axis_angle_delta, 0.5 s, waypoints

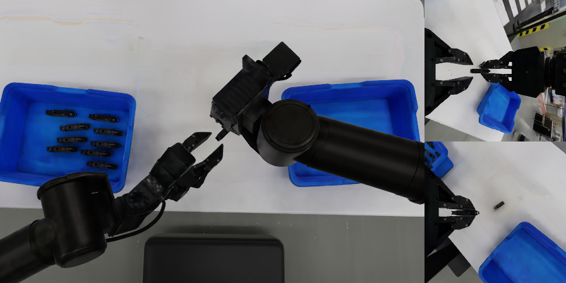R 446 -36 124, 0 0 -100, -69 -72 0, 14. L 401 9 125, 57 -55 -61, -70 -72 0, 31. Camera 300 8 851, 14 0 -99, 2 -100 0

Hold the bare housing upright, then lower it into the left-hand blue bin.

right gripper: 0.0
left position: 0.8 -0.9 -1.0; rotation: 0.45 0.86 -0.22 0.2; gripper: 3.2
